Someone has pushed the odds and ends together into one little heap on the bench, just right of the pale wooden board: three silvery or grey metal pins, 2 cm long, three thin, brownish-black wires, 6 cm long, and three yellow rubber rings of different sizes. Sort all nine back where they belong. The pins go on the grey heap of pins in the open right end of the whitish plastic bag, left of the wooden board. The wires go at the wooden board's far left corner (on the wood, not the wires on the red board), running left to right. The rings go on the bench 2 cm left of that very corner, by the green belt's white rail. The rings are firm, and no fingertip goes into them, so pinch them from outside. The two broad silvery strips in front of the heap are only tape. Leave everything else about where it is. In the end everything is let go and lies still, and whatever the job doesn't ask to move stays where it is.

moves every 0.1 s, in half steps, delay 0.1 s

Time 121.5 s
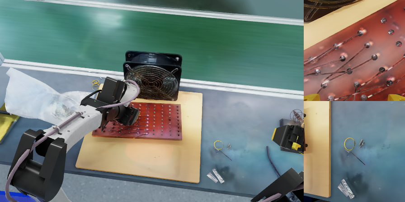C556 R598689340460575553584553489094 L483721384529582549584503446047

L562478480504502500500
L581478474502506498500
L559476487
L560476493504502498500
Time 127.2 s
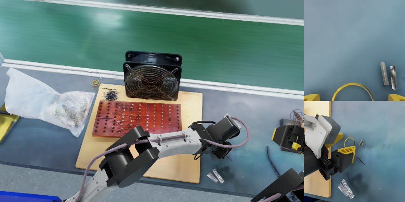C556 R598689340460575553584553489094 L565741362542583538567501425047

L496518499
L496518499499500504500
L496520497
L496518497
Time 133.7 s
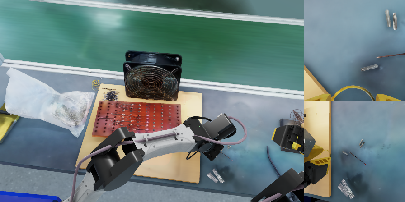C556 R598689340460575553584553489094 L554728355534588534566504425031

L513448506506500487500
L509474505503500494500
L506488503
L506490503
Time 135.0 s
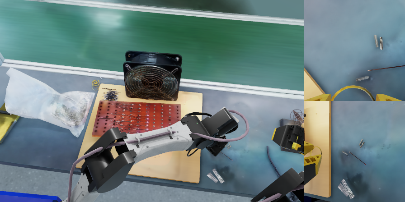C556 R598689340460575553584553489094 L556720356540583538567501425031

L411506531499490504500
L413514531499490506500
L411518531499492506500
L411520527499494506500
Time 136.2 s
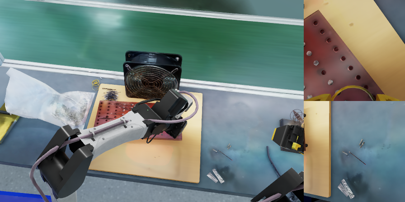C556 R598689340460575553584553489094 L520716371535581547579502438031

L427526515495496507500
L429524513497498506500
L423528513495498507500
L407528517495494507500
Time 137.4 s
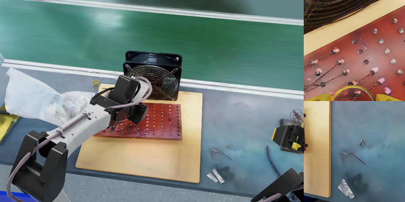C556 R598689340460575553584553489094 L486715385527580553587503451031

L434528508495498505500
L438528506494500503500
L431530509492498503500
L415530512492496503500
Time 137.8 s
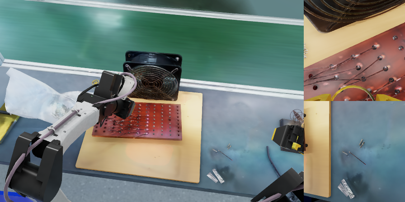C556 R598689340460575553584553489094 L475715390525580555589503455031

L438530506492498503500
L445532511492500503500
L440532519492498501500
L428534533494496501500
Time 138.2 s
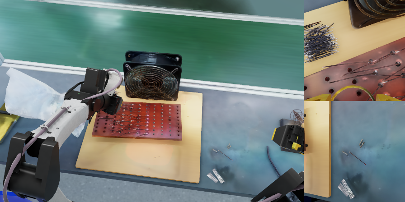C556 R598689340460575553584553489094 L464715393522580556591503460031

L447534529492498501500
L458538537492500501500
L460538549494498501500
L451544562494494501500
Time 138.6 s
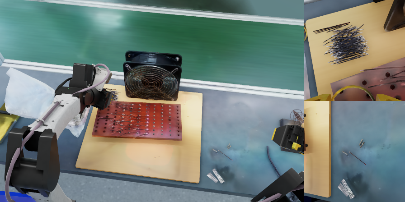C556 R598689340460575553584553489094 L456716400520579557593503464031

L463542543492496501500
L469544546492496501500
L473544558494496499500
L471548560494496499500
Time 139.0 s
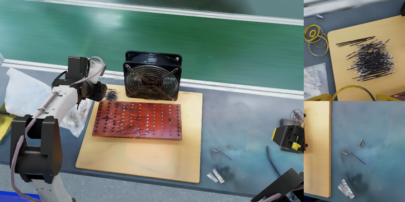C556 R598689340460575553584553489094 L451717410517579559595504468031

L469556562492494499500
L472554568492492499500
L478550553492494499500
L474554552490492499500
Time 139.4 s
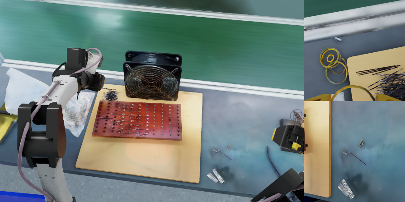C556 R598689340460575553584553489094 L447720422515578561595504471031

L471558558490490499500
L467566562490488499500
L466576549488488499500
L469574530486488500500
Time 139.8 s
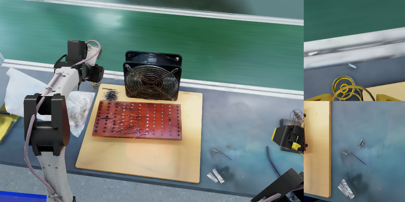C556 R598689340460575553584553489094 L445723433514577562596503474031

L475576513484492502500
L480576502482494502500
L479578496482494502500
L481574494482494502500
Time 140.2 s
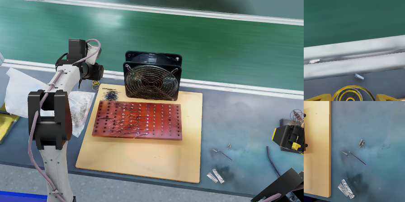C556 R598689340460575553584553489094 L444727436514579560597502475031

L481570492484494502500
L481566492484496502500
L483566490484496502500
L482570488484496502500
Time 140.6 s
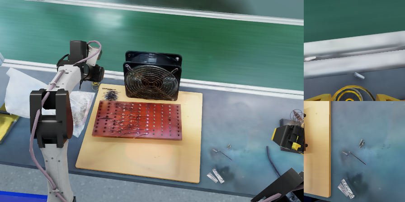C556 R598689340460575553584553489094 L444730436514580558597502475031

L482572488484496502500
L480568488484496502500
L482562488486496502500
L480554488488496501500
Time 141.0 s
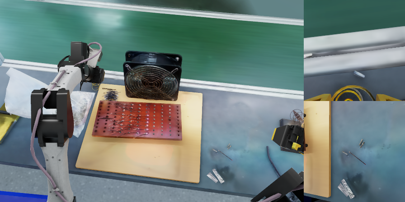C556 R598689340460575553584553489094 L444733436513581556597501475031

L480552488488496501500
L480552488488496501500
L482552488488496503514
L485546490488496501510
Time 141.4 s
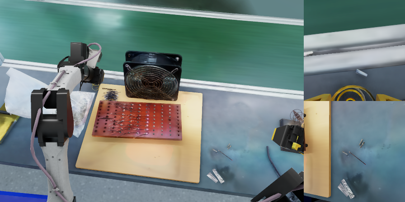C556 R598689340460575553584553489094 L443735435513582555597501476035

L491532491492498501505
L495516495
hold
hold
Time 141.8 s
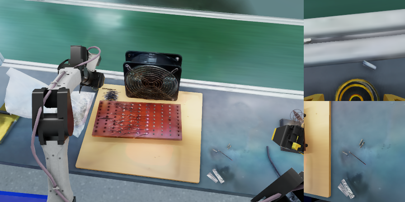C556 R598689340460575553584553489094 L442739434512584553597500477041

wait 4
L502480500504500501500
L500460502508500501500
L501420506516500500500
L503382508524500501500
L507370493526508501494
L513376476524514501494
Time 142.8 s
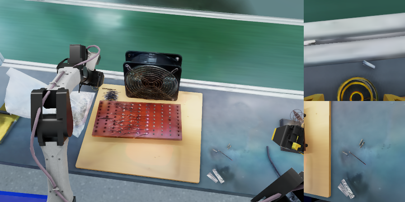C556 R598689340460575553584553489094 L442732434512582557597502477038

L520412449516526500488
L529446428510534501488
L527462442506530499488
L529462442508534499491
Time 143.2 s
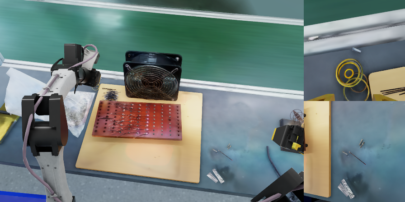C556 R598689340460575553584553489094 L444725425517580557594504467022

L532458434508538499495
L532456432508536499500
L538452431510540499500
L541456422510542499500
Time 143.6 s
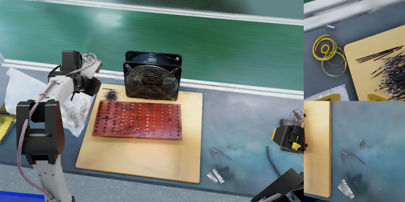C556 R598689340460575553584553489094 L447724415524581554589504454018

L543462420508544497500
L553464423508546497500
L561464424508548497500
L560466432508544497500
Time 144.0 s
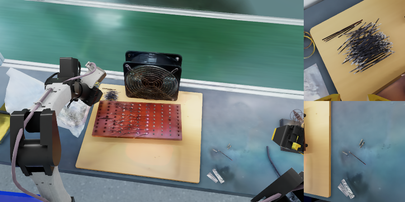C556 R598689340460575553584553489094 L451723403533582547579503439018

L575468438508546497500
L587470441508548497500
L584472443508546497500
L588472449507544495500
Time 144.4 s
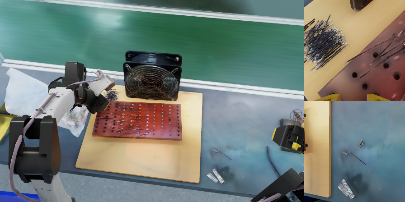C556 R598689340460575553584553489094 L461722394541582539565504424018

L591472453505544495500
L593474454505544495500
L596472458505544495500
L596470464507542495500
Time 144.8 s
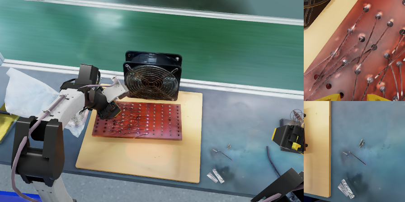C556 R598689340460575553584553489094 L473723387547583529549502413018

L597468468507542495500
L599468472507542493500
L599476472505542493500
L597482470503540494500
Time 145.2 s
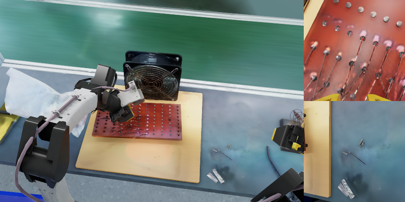C556 R598689340460575553584553489094 L487721382551584520531504405018

L597484468501540494500
L597480468501542494500
L597480468503542494500
L597480466503542492500
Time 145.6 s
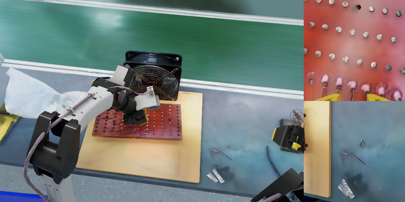C556 R598689340460575553584553489094 L500721377553585509513502401018

L598482464501542492500
L597482466501540492500
L596482464501540492500
L596482462501540492500
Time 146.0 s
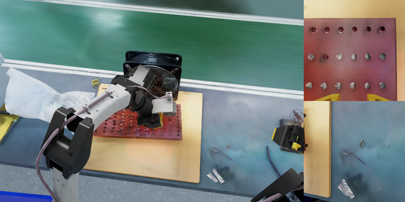C556 R598689340460575553584553489094 L513721372553585498494501400018

L587482467501536492500
L586484465499536492500
L588486463499538492500
L575486471501530492500
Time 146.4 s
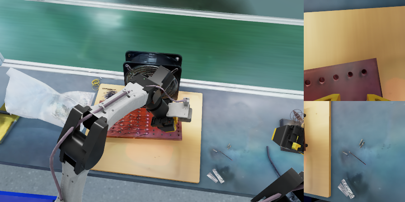C556 R598689340460575553584553489094 L525721368550586488477500403018

L573490469499532490500
L572492467497532492500
L578498466499536492500
L578504462499538492500
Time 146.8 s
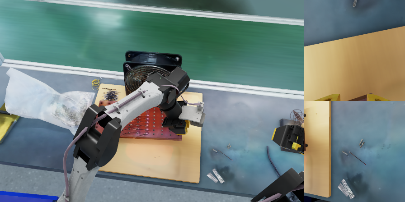C556 R598689340460575553584553489094 L535723365547586481464499407018

L571506467499534490500
L565510474499528490500
L548502480497520490500
L542504481497514490500
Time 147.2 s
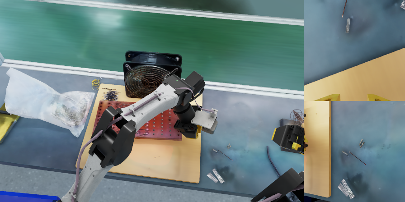C556 R598689340460575553584553489094 L543727362544586474452498412018

L538504483497510490500
L538506483497508490500
L536506483497508490500
L536502485497506490500
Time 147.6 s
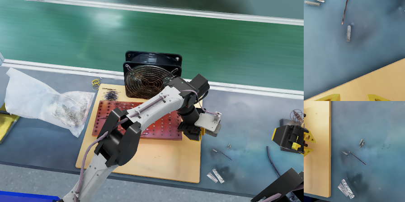C556 R598689340460575553584553489094 L546730362543586473450498413018

L535498486497506490500
L535498486497504490500
L535498486497504490500
L532498484497504492500
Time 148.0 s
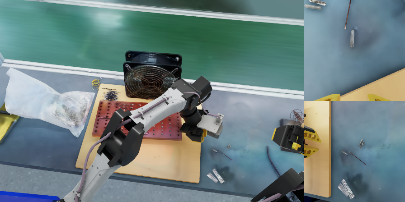C556 R598689340460575553584553489094 L548732362544586473450499414018

L528494484495504493500
L524490485495504493500
L521488487495502493500
L518488486495502493500
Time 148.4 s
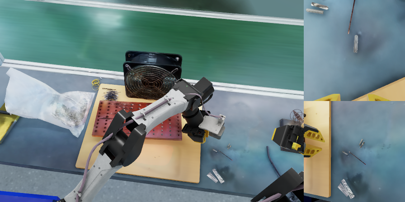C556 R598689340460575553584553489094 L549733362544586474449499414018

L516488484495502493500
L516488484495502493500
L514490486495502495500
L511492489
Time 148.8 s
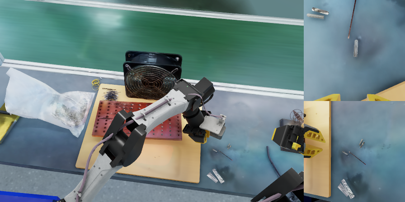C556 R598689340460575553584553489094 L551732361545585472449499414018

L507494495
L502496500
hold
hold
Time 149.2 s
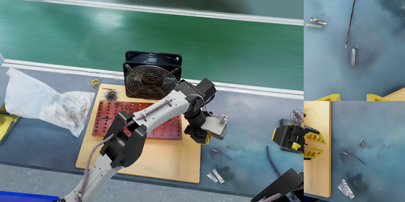C556 R598689340460575553584553489094 L552731360547584471449499414018

hold
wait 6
L513512494502502498500
L529520486503502494500
L543532475503502490500
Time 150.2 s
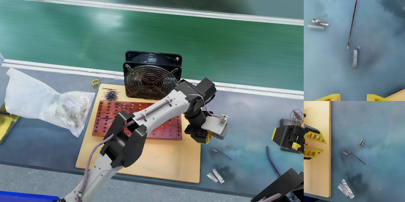C556 R598689340460575553584553489094 L554731361549583473449503414018

L542540463497502494500
L529536460494500499500
L517534472494500501500
L503542477492498503500
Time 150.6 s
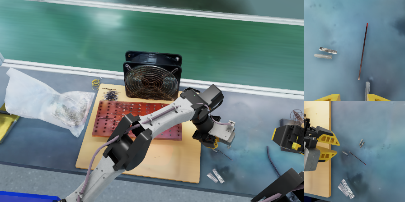C556 R598689340460575553584553489094 L561735357553581474448507415018

L496536484493498505500
L492538483491500507500
L492534483493500507500
L492534485493500507500
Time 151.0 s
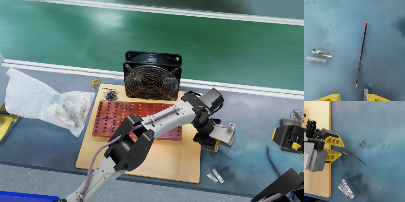C556 R598689340460575553584553489094 L561739357552581473448505415018

L494526485493500505500
L494528485493500505500
L494528485495502505500
L492530485495502507500
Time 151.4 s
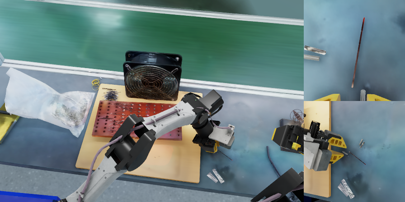C556 R598689340460575553584553489094 L561741356551581472449503414018

L492528485495502505500
L494522487495502505500
L494516487
L497514488
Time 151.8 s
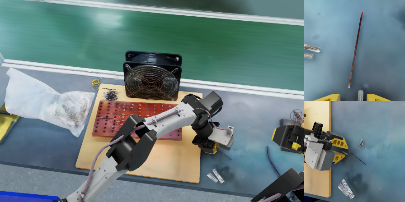C556 R598689340460575553584553489094 L560743356550582471448501414018

L497514488
L497514490
L497514490
L497514490
L497514492
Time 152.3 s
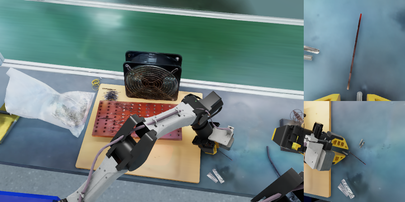C556 R598689340460575553584553489094 L560743356550581471448501414018

L497514492
L495512493
L495512493
L495514493
L495512495
L495512495
L495512495
L495512495
L496512497
L496512497
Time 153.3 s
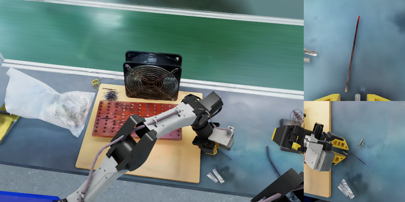C556 R598689340460575553584553489094 L561743355551581470448500415018

L496512497
L496512497500500504494
L496512497500500504494
L494512497500500504492
L494512497500500504493
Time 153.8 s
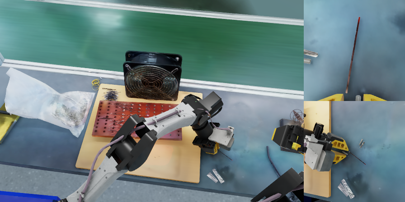C556 R598689340460575553584553489094 L561743355551580470448501415009

L492512497501500506495
L492512499501498506500
L492512499501498506500
L492512499501498506500
